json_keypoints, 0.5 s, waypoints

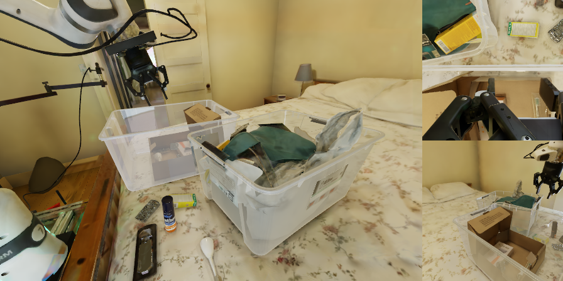R 391 230 305, 24 -21 -95, -97 -1 -24, 57. Camera 394 -385 431, 24 86 -45, 95 -31 -8
{"arm": {"points": [361.8, 255.9, 418.1, 428.0, 230.7, 313.9, 353.7, 229.6, 295.1]}}

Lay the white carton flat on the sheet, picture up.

{"arm": {"points": [369.7, 362.0, 400.1, 450.5, 340.2, 305.9, 379.9, 336.9, 277.1]}}
